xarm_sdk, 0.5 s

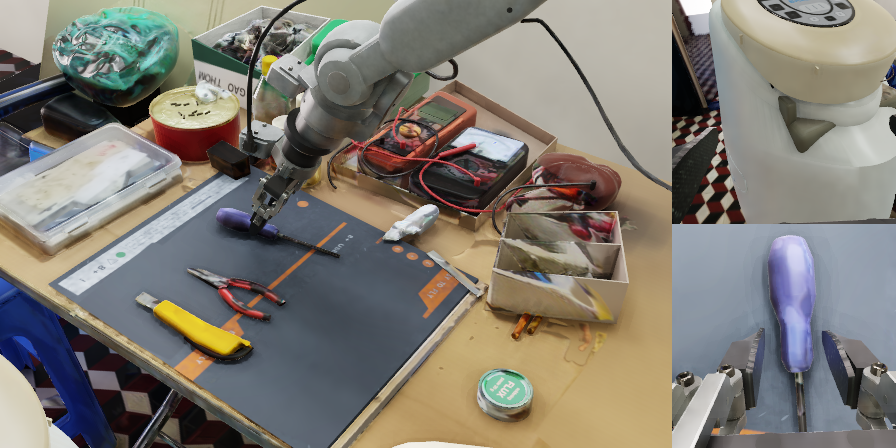R 675 -393 33, 42 3 -90, 7 -100 0, 41. L 419 221 179, 95 -12 -29, -13 -99 -2, 100. Camera 153 288 712, 40 -67 -63, -86 -52 0
right.set_servo_cartesian([674.5, -392.8, 33.2, -179.7, -25.2, 4.0])
right.set_gripper_position(344)
left.set_servo_cartesian([419.4, 221.1, 178.9, -176.5, -73.2, -10.7])
left.set_gripper_position(850)

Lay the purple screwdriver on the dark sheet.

right.set_servo_cartesian([676.7, -393.9, 20.5, -179.9, -25.1, 4.0])
right.set_gripper_position(0)
